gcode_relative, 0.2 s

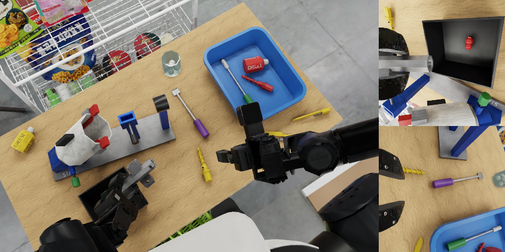R 302 -243 101, 43 3 -90, -26 -95 -15, 39. L 376 28 141, 48 -40 -78, 88 17 45, 28. Camera 137 6 1077, 28 -19 -94, -57 -82 0

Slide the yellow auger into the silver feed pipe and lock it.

T1 G91 G1 X-19.1 Y35.3 Z-13.7 A2.1 B1.7 C-1.4 S40.4
T2 G91 G1 X0.0 Y0.0 Z0.0 A0.0 B0.0 C0.0 S0.0
